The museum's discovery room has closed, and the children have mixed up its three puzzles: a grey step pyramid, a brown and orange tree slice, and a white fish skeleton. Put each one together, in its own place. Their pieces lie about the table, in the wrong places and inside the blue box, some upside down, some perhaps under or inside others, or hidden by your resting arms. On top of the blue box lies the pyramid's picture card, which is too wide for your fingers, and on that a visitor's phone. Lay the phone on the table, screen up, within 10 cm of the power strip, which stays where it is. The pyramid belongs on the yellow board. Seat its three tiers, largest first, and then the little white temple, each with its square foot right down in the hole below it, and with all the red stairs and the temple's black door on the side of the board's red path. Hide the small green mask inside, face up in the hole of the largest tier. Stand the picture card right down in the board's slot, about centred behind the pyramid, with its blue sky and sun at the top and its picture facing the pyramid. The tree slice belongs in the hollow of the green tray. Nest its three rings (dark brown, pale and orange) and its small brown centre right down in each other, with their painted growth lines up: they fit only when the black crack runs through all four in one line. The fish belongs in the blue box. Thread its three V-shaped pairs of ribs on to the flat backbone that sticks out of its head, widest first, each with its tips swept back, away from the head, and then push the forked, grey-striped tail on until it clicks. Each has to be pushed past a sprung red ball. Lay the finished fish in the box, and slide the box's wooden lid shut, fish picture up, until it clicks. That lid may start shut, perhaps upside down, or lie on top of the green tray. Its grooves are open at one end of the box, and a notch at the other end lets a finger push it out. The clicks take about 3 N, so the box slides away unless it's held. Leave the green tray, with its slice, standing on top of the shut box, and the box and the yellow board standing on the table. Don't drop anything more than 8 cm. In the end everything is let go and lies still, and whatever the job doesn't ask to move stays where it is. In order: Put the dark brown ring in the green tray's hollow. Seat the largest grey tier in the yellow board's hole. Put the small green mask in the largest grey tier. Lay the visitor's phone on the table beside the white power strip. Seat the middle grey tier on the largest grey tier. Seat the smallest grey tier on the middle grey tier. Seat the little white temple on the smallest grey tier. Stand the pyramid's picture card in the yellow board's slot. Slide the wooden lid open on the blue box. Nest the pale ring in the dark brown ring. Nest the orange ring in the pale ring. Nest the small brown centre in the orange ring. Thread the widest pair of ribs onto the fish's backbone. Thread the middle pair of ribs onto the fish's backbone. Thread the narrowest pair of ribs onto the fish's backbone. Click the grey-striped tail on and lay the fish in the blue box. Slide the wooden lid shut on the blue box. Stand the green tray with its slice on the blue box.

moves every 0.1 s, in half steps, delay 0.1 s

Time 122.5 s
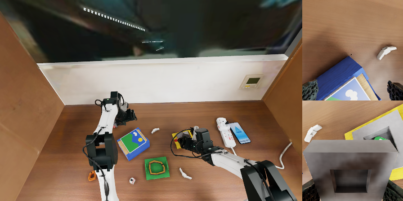C548 R542706351462570561587550497060 L461692380533591524593465505071

R503500526480528503490 L415556514509514530500
R503498526486522503490 L430550505503510524500
R503496526486524503490 L424552507505512524500
R503498526482528503490 L415556516509514528500
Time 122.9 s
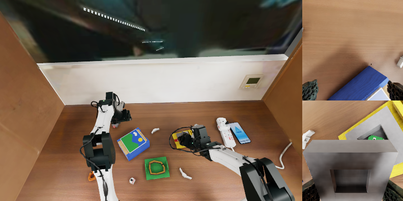C548 R542706353467576557585550483060 L452693384526591531597474496071

R501498526482528503490 L413558514507514528500
R503498526480530503490 L406566512505514528500
R503498526478530501490 L405572514505516528500
R503498528480528501490 L408574512505518526500
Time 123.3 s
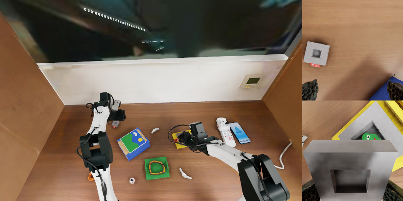C548 R542707353473582550581547467060 L441695390518589541598486487071

R501498528482530503490 L414586512507520524500
R503500526480532503490 L421594514509524524500
R503500524480530501490 L436596507505524520500
R507500528476532505490 L474594497496516510500
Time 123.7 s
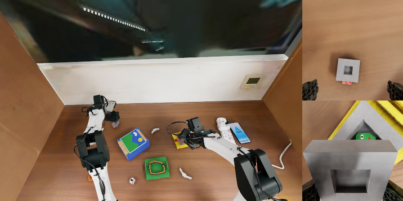C548 R542707355478588542575543450060 L429700396512586550597500477071

R509500530474536507490 L506584494492510502500
R509500528482530507490 L514568491492504498500
R507502526478532507490 L507558488490502498500
R509504524472536505490 L507552486490502498500
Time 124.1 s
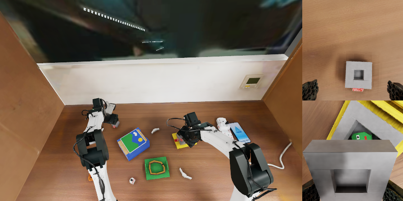C548 R542707356481593533567537436060 L427706397512585551596503473071

R507506530468540507490 L507550488490502498500
R507506530468542507490 L507550488490502498500
R507508528466544508490 L507550488490502498500
R507508528466544508490 L505542488492502498500
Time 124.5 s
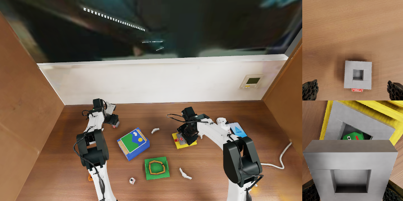C548 R542707358485597518554523419060 L427708396512586550596502473071

R505510526466544508490 L504526492
R505512524466544508490 L500506498
R505514522466544508490
R505516520466542508490
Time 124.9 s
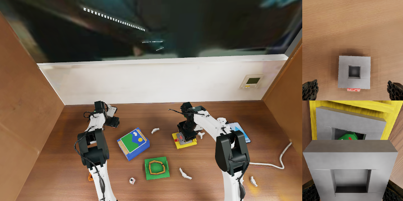C548 R542707360485599502537508407060 L428712395513587547596501472071

R503520518478530505490
R499522518492518502490
R497522514498510500490
R497522512500506498490
